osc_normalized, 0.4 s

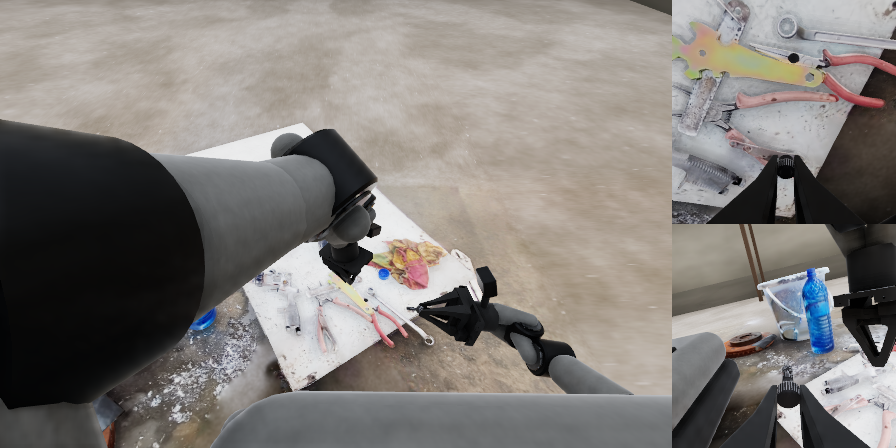R 400 -117 196, 2 99 14, 98 1 -21, 13. L 513 24 136, -5 -12 -99, -62 -77 12, 10. Base. Camera 64 58 767, 71 0 -71, 1 -100 1

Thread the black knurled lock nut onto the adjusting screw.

[0.000, 0.000, 0.000, 0.000, 0.000, 0.000, 1.00, -0.014, -0.007, -0.007, -0.011, 0.010, 0.002, 1.00, 0.000, 0.000, 0.000]
